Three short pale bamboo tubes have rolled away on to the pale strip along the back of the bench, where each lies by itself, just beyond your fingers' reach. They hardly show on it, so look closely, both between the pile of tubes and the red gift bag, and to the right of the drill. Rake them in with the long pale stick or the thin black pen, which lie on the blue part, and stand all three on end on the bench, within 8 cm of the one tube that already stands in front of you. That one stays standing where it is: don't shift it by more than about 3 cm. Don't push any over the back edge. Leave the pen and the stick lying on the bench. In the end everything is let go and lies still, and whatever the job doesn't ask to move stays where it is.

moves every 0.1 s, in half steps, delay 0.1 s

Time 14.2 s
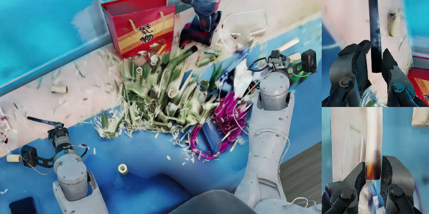C572 R596800398525553581533574442017e564758270 L416797336465554577505419559011e471753215

R502500503486466465490 L573480613500538497490
R504498505486466465490 L564486597498532497490
R501500504485466464490 L553486583498528497490
R500498507485464464490 L534502555499518498490
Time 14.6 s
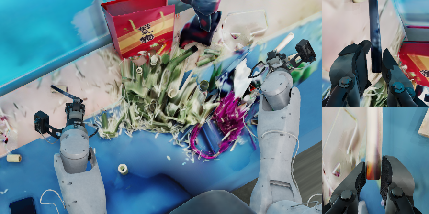C572 R595801398518557580562557446017e574760269 L430795356487555582518420557011e464745229

R499500506485464467490 L516518531500508500490
R502500506486466465490 L506542511
R502500506485464464490 L500550507
R499500506483464465490 L490536503500494500490
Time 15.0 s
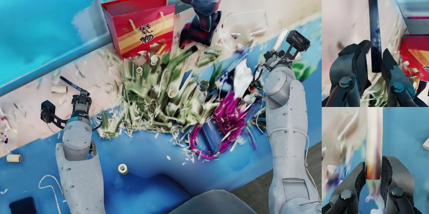C572 R593801399512562577585534459017e586759271 L433800361492555583521419555011e460738237

R502498506485464464490 L483518501501488502490
R502498506486466465490 L484502502501476502490
R504500505486468468490 L487500500500468500490
R502502506489474473490 L491494484500474497490
